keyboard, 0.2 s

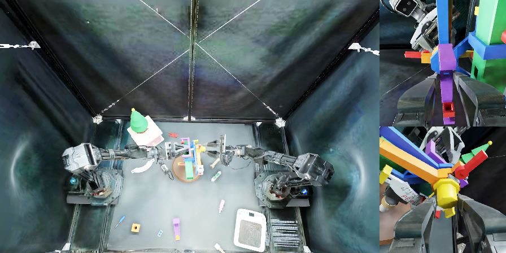R 94 1028 375, -98 16 10, -4 -70 72, 25. L 9 1027 374, 99 4 10, -4 100 -5, 17. Camera 1256, 2 90 44, 100 -2 0

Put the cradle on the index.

R> w1 x25 L> s1 x17
